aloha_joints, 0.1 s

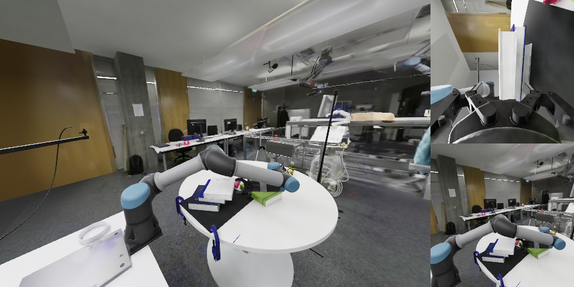R joints -218 -22 41 -25 -71 -88, 559 -161 113, -55 83 -9, 5 -7 -100, 85. Camera -93 -663 590, 67 71 -20, 72 -69 -5
[-3.799, -0.376, 0.716, -0.433, -1.241, -1.545, 1.00]

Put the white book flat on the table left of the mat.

[-3.799, -0.376, 0.716, -0.433, -1.241, -1.544, 1.00]
